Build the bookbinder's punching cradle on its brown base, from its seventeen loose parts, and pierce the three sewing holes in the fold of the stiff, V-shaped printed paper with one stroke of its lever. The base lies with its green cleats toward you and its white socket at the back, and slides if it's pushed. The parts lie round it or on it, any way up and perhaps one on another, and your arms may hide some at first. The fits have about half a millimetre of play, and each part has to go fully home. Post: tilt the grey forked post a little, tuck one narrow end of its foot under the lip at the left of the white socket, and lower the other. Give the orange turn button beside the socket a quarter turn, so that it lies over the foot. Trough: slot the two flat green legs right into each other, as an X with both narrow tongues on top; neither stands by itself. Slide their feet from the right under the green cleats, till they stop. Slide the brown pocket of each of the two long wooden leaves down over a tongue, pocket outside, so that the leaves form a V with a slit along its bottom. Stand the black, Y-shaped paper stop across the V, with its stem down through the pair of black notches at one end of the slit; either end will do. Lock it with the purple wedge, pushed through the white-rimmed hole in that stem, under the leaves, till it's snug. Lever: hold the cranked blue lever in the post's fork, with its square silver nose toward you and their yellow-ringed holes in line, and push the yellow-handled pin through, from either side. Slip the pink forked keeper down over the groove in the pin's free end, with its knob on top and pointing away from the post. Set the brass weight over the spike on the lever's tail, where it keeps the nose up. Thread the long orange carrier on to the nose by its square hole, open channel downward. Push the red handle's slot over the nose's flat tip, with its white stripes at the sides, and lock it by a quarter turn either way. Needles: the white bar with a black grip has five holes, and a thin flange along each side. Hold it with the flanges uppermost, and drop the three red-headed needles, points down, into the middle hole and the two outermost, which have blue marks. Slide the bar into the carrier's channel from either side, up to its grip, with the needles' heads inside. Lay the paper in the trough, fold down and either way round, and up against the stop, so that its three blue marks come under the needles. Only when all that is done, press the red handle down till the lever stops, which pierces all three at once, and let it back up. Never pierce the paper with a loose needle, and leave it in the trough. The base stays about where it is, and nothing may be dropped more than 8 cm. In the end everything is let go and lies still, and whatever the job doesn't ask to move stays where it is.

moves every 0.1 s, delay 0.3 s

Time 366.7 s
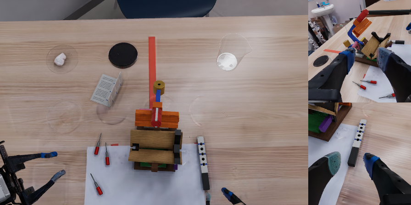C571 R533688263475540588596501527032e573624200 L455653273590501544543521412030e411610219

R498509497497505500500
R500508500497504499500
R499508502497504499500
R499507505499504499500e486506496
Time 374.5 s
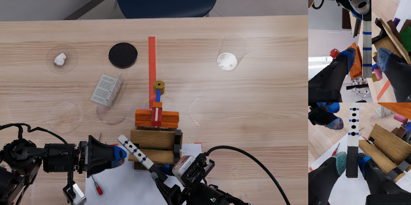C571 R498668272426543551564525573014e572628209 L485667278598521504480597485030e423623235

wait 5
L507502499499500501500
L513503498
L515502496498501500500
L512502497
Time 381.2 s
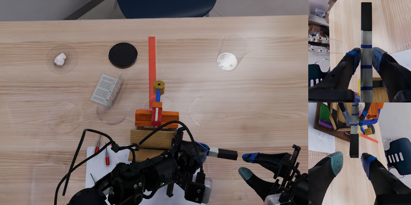C571 R542665275420535548510428568025e589607213 L527669282577549540489573432015e443637231

L498501501
hold
hold
hold
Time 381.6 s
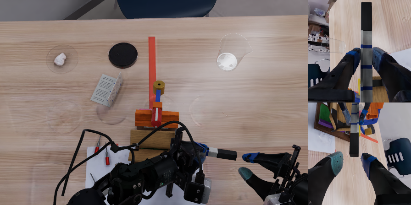C571 R542665275420535548510428568025e589608213 L527669282577549540489573432015e443637231

hold
R494503505500499501500
R489505508
R489505509500499502500
R492505508
R494504507
R494503505
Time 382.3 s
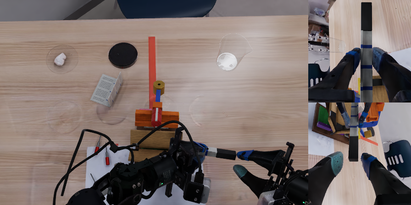C571 R539666277418533547510427568025e588611213 L527669282577549540490573432015e443637231

R495504504
R497503503
R497503503
R496503504
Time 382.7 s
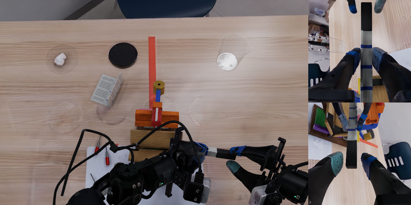C571 R536667279418532547510427568025e586614214 L527669282577549540490573432015e443637231

R496503503
R499502501
R501502500
R501502500499501499481
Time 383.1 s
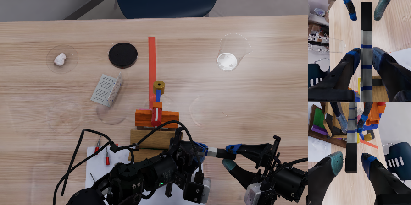C571 R534668280418532547510427568025e585616215 L527669282577549540490573432015e443637231

R501502500499500499481
R500501500499500499491
R501501500499500500493
R501501500499501500493
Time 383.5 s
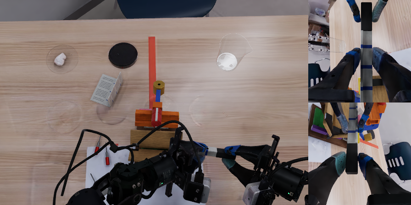C571 R534668281418532547510427568015e585616215 L527669282577549541490573432015e443637231

R501500500499500500493
hold
hold
hold
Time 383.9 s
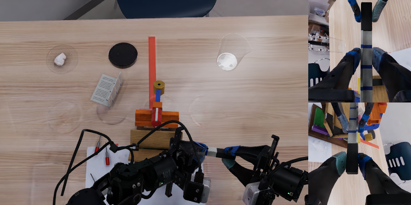C571 R534668280418533546510428568014e585616215 L527669282577549540490572432015e443637231

hold
L500500500500500500514
L500500500500500500513
L500500500500500500509
hold
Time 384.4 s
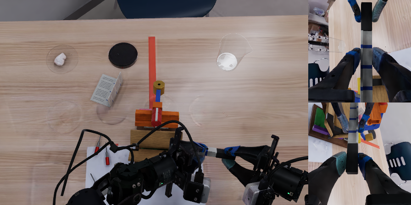C571 R534668280418533546510429569014e585616215 L527669282577549540490572432017e443637231

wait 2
L490493495
L480487491
L479475498499494497500
L482467507497488494500
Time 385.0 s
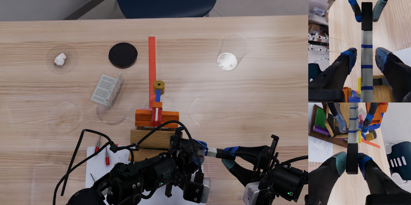C571 R534669280418533546510429569014e585616215 L526668281577549540490573432026e442636230

L490460512496485490500
L493460514496484490500
L493464515495484490500
L492466515495483489500e508504496
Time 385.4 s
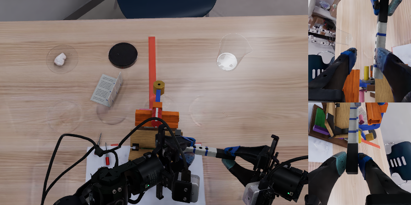C571 R534668280418533546510429569014e585616215 L519656284574545550505571430026e438636226

L489472514495483490500e508503496
L488475513495483490500
L486481512494483490500
L485486510493483491500
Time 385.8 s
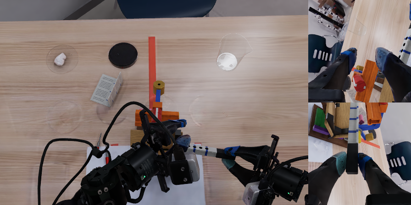C571 R534668280418533546510428569014e585616215 L515646289567541562527565429026e440637223

L483492509492483492500
L483495507492483491500
L482501505491483492500
L481504504491483492500
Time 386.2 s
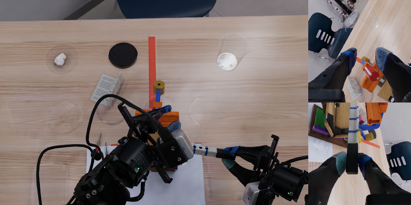C571 R534668280418533546510428569014e585616215 L509639295554539574551555434026e445639221

L481509502491483492500
L480513500490484493500
L479521497489484494500
L478524496489483494500
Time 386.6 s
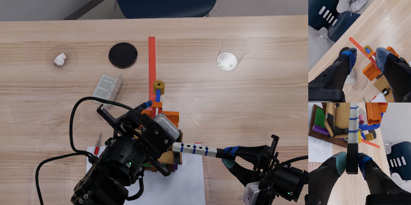C571 R534668280418533546510428569014e585616215 L500640297537543582573540445026e449640216

L479528493489483494500
L480530492489483494500
L482532490488484494500e500498487
L483534488488485495500e497497489
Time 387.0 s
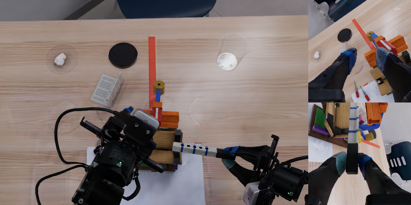C571 R534668280418533546510428569014e585616215 L492646297524551583586529457026e452640211

L488525491492491497500
L489526489492492497500
L485529488491488497500
L487527488492490497500
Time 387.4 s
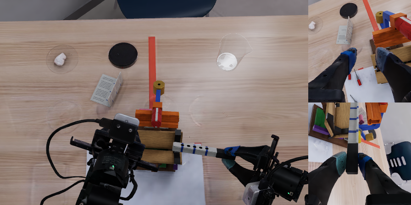C571 R534668280418533546510428569014e585616215 L485659293511562578595516474026e453639206

L491528487492491496500e497498494
L489531485491489496500e497498495
L489530486491490498500
L491530485491491497500
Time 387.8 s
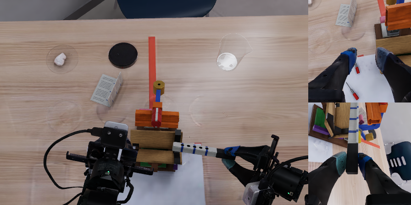C571 R534668280418533546510428569014e585616215 L479668290503568573599509487026e454639203

L491531484492490497500
L491530484492490497500
L496520488494494497500e500499498
L497516491495495498500e499500500
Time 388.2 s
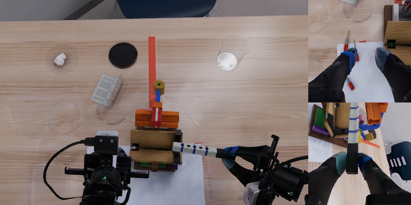C571 R534668280418533546510428569014e585616215 L475678285497575566600506498026e454638201

L495515493496495499500
L497515492496495498500
L498512494497496498500
L498510494497497499500
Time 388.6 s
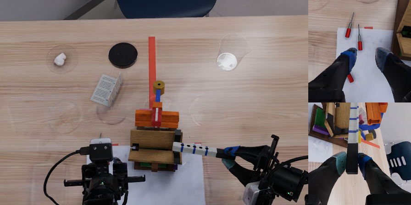C571 R534668280418533546510428569014e585616215 L473686281493580559600503507026e455638200

L498509495497497499500
L499508496498497498500
L499508496498497498500
L499508495498497499500
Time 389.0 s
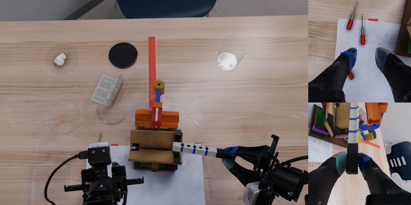C571 R534668280418533546510428569014e585616215 L471691279491583556599502512026e456638200

L499506496498497499500
L500504497
L501502499
L502501499
